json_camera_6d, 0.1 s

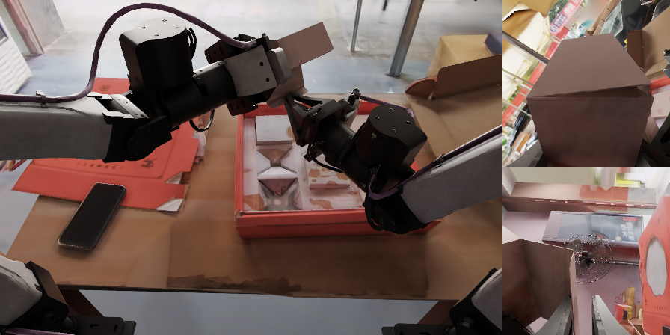R 69 -111 570, -60 -66 46, -3 59 81, 12. L 34 -163 508, 78 -46 42, 38 89 25, 43. Camera 579, -3 -69 -73
{"right": {"position": [0.069, -0.111, 0.570], "rotation": [0.802, -0.468, 0.371, -0.032, 0.587, 0.809], "gripper": 0.012}, "left": {"position": [0.034, -0.163, 0.508], "rotation": [0.489, 0.037, -0.871, 0.383, 0.889, 0.253], "gripper": 0.043}}

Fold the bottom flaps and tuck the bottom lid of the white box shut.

{"right": {"position": [0.069, -0.113, 0.566], "rotation": [0.802, -0.472, 0.366, -0.040, 0.569, 0.821], "gripper": 0.004}, "left": {"position": [0.035, -0.162, 0.510], "rotation": [0.491, 0.035, -0.871, 0.380, 0.890, 0.250], "gripper": 0.037}}
